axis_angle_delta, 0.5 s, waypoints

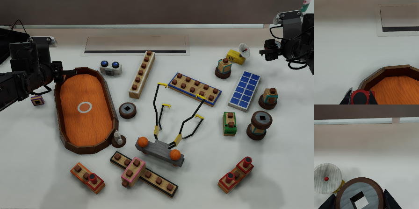R 680 -354 107, 81 12 -58, 16 -99 1, 51. L 621 323 76, 81 -2 -59, -2 -100 1, 18. Camera -1 3 698, 61 1 -79, 0 -100 -2

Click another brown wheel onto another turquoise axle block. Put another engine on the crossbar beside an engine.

right position: -1.6 12.1 1.8; rotation: 0.02 -0.28 -0.96 16.4; gripper: 3.9
left position: -13.3 -4.9 2.7; rotation: 0.00 -0.22 -0.98 18.8; gripper: 0.3
